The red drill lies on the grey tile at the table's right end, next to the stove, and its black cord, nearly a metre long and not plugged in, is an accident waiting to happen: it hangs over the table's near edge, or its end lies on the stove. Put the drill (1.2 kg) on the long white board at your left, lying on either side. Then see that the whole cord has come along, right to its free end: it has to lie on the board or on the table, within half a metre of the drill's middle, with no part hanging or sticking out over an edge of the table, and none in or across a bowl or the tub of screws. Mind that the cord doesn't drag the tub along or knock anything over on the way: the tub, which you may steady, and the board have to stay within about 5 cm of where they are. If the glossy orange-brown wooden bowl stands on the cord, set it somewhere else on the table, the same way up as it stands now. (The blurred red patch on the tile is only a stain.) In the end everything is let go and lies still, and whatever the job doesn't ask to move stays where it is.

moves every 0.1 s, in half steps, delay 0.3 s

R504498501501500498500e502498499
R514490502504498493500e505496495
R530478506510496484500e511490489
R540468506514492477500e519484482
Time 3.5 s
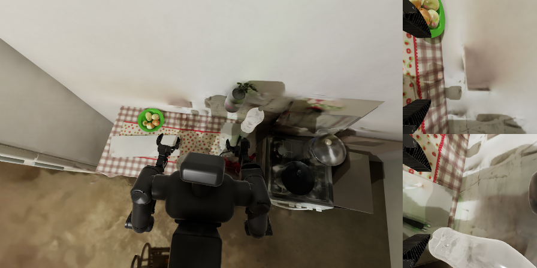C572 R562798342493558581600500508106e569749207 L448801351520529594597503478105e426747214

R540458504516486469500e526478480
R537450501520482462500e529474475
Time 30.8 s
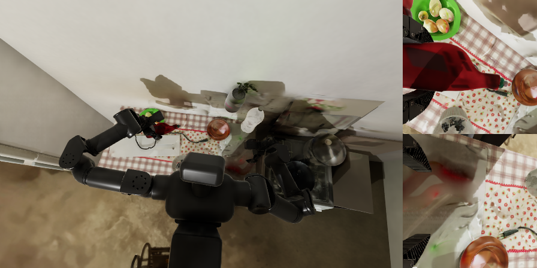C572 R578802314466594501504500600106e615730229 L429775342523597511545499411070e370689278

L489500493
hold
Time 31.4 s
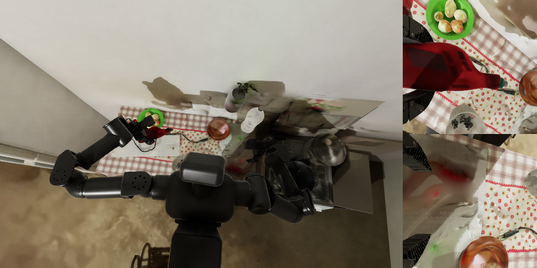C572 R578802314466594501504500600106e615730229 L421773335523597512548500412070e368687264

L410538480
L409558478
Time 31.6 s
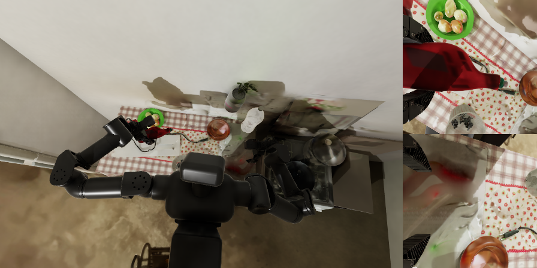C572 R578802314466594501504500600106e615730229 L420773335523596512547500412070e368687263

L442588476
L475608483
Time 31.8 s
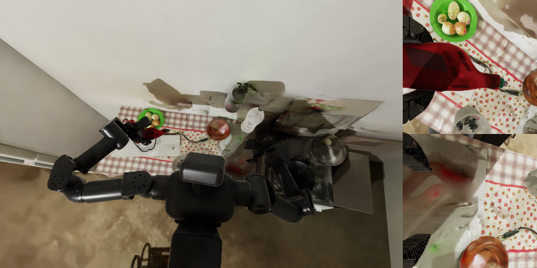C572 R578802314466594501504500600106e615730229 L413774335523596513547501412070e367686258

L507618483
L514618485
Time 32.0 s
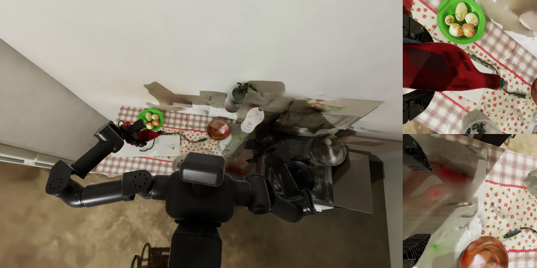C572 R578802314466594501504500600106e615730229 L405781334523596514547502412070e367686254

L514616487
L514614487
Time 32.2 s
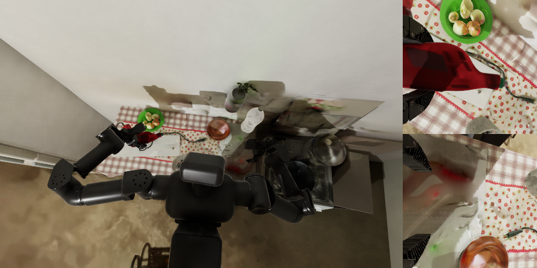C572 R578802314466594501504500600106e615730229 L404792333522596514548502412070e367687257

L509606488
L507598487
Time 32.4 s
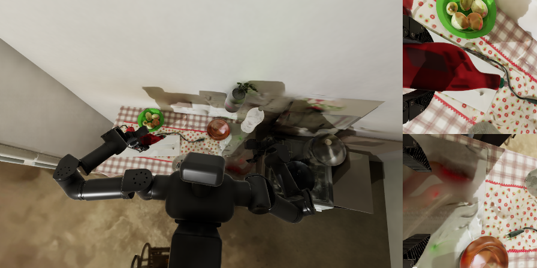C572 R578802314466594501504500600106e615730229 L406806333523596514548502412070e368691264

L505586489
L503578488
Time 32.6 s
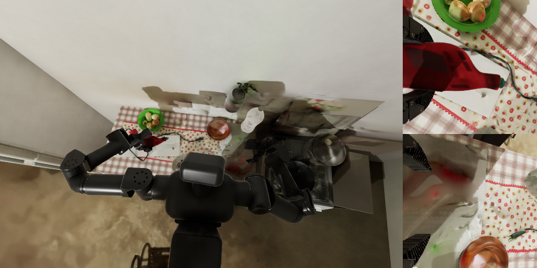C572 R578802314466594501504500600106e615730229 L407817332523596514548501412070e369694270

L498558491
L494542492
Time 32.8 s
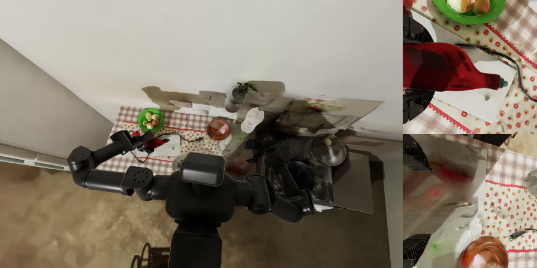C572 R578802314466594501504500600106e615730229 L408824332523596514548501412070e370697275

L495520495498498501536e504518499
L497508495498500501536e500510494
